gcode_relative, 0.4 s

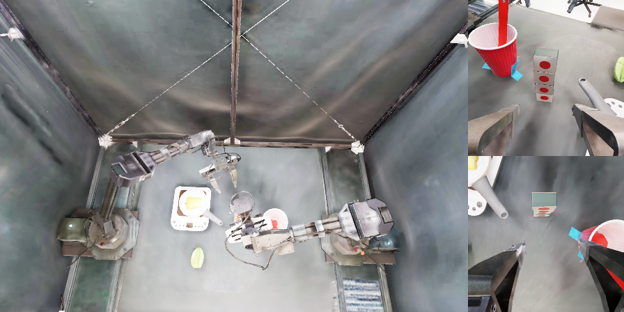R 19 -54 190, 46 11 -88, 32 -94 6, 57. L 160 14 144, -76 -38 -53, -46 89 2, 58. Camera -220 5 1234, 43 -1 -90, 2 -100 2

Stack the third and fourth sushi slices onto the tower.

T1 G91 G1 X0.3 Y0.4 Z-0.2 A0.5 B-0.1 C0.3 S58.1
T2 G91 G1 X0.0 Y0.0 Z0.0 A0.0 B0.0 C0.0 S58.3
